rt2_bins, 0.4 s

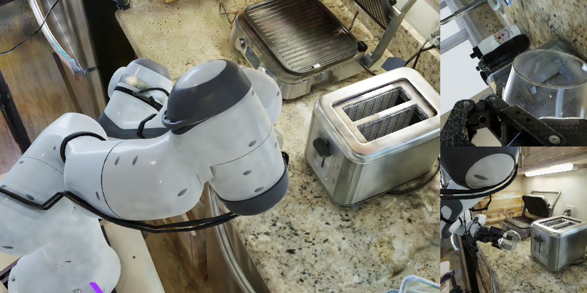R 413 33 128, 67 -70 -25, 20 49 -85, 85. Camera 47 -547 1052, 25 55 -80, 91 -42 0

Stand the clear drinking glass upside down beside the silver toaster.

0 123 147 116 169 87 131 123
